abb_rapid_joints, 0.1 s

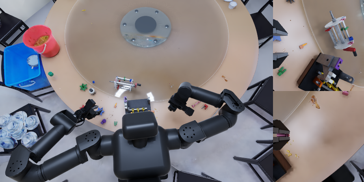R joints -78 -75 88 -134 53 -78 48, 222 -265 181, 1 2 -100, -78 63 0, 7. L joints -59 117 -83 -149 63 28 -15, 255 289 219, 36 -44 -82, -77 -64 0, 37. Camera 10 4 1258, 33 -1 -94, -9 -100 -2
T_ROB_R: MoveAbsJ [-78.3,-74.6,87.9,-134.0,53.3,-78.0,47.8], vmax, fine, tool0;
T_ROB_R: g_MoveTo 6.8;
T_ROB_L: MoveAbsJ [-59.4,117.2,-82.6,-148.6,62.5,28.2,-14.9], vmax, fine, tool0;
T_ROB_L: g_MoveTo 36.9;

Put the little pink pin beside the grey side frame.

T_ROB_R: MoveAbsJ [-80.0,-68.8,89.8,-131.9,48.5,-76.9,52.9], vmax, fine, tool0;
T_ROB_R: g_MoveTo 0.0;
T_ROB_L: g_MoveTo 37.9;
